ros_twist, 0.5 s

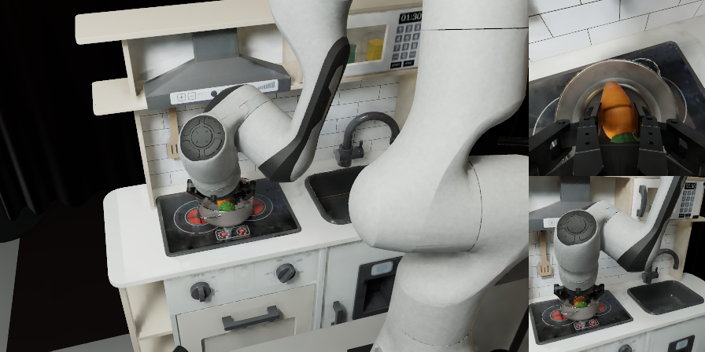R 447 200 47, 55 -18 -82, -31 -95 0, 33. Camera -401 340 738, 78 -20 -60, -26 -97 -1

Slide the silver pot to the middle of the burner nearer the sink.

twist: {linear: {x: -0.019, y: 0.004, z: 0.061}, angular: {x: -0.05, y: -0.18, z: -0.03}}
gripper: {position: 0.044}
